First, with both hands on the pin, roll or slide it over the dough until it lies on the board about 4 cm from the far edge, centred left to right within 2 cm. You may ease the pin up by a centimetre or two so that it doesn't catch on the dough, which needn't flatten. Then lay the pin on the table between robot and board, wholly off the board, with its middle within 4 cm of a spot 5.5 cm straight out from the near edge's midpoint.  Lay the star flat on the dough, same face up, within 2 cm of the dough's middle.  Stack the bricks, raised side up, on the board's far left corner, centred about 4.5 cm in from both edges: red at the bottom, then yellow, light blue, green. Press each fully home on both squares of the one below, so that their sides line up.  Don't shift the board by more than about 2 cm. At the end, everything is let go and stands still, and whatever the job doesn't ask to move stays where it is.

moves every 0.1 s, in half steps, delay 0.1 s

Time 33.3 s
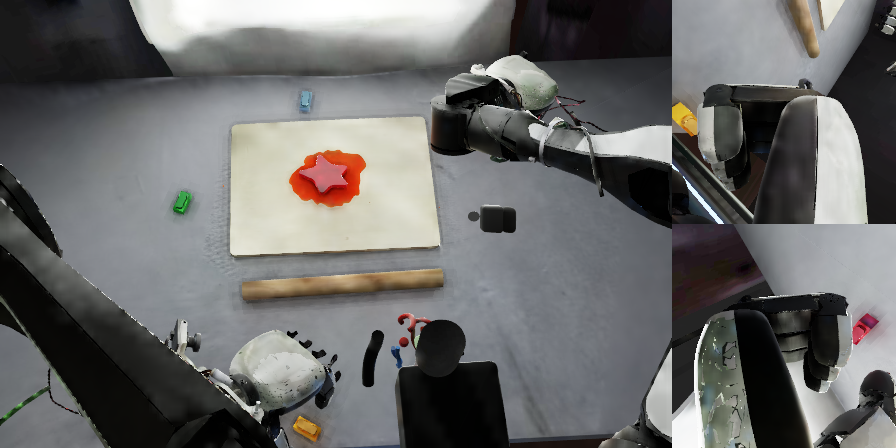C563 R558741414464575556416501445066 L492741301522595477550509586059

R497494503 L508490506
R495494504 L505492506
R495494504 L505492506
R497494503 L507492505
R497494503 L507490505
R498494504 L508490506
R498494504 L508492506
R497494503 L507492505
R497494503 L507492505
R497512503501502502481 L507490505
R496528501501502502481 L507490508
R494530500501500502490 L507492508
R495530497 L505492506
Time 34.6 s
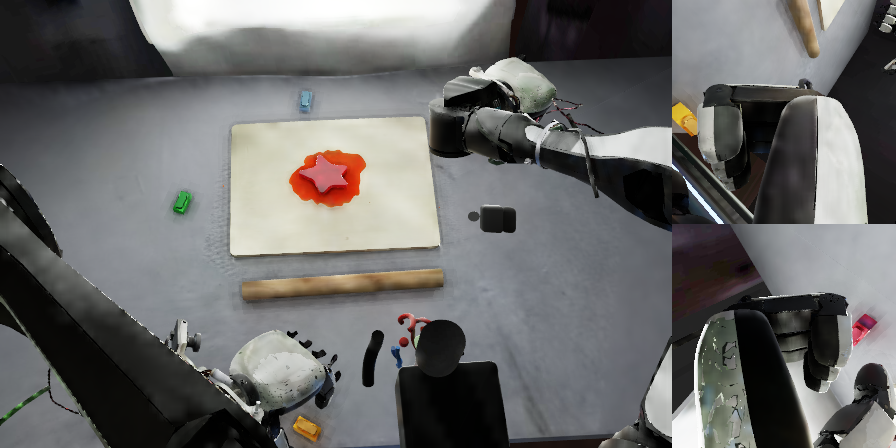C563 R558744414464574556416500446050 L492741301522595477550509586060

R496524498 L507492505
R498520501 L507492505
R498518501 L508490506
R498516501 L508490506
